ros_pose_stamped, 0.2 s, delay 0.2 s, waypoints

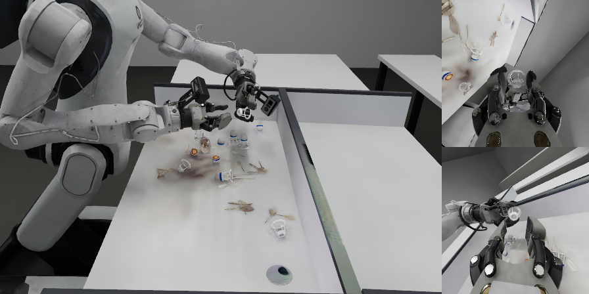R 383 -69 208, 95 31 0, 27 -83 -49, 40. L 448 -29 191, 6 -95 -31, 39 -27 88, 39. Camera 383 -1096 653, -2 88 -48, 100 2 0
right_pose: {position: {x: 0.3827, y: -0.0690, z: 0.2075}, orientation: {x: -0.704, y: 0.070, z: -0.646, w: 0.287}}
right_gripper: {position: 0.0403}
left_pose: {position: {x: 0.4476, y: -0.0293, z: 0.1914}, orientation: {x: 0.791, y: 0.178, z: -0.094, w: 0.578}}
left_gripper: {position: 0.0395}

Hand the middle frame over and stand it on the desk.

right_pose: {position: {x: 0.3927, y: -0.0648, z: 0.2055}, orientation: {x: -0.704, y: 0.070, z: -0.646, w: 0.288}}
left_pose: {position: {x: 0.4456, y: -0.0293, z: 0.1914}, orientation: {x: 0.769, y: 0.219, z: -0.099, w: 0.592}}
left_gripper: {position: 0.0000}
